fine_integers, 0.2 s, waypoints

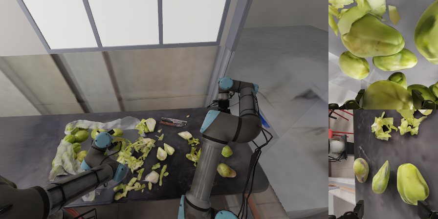R 574 -520 165, -68 4 -73, 73 -5 -69, 87. L 540 328 148, 58 35 -74, -61 79 -10, 78. Camera -44 -50 974, 70 -5 -71, -8 -100 -1
57420,-51977,16495,-18270,-17163,6816,8722,54031,32846,14840,-8220,22655,1781,7802

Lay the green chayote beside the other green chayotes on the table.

57399,-51974,16533,-18276,-17192,6787,8760,55113,29849,15188,-7165,23106,1534,3795
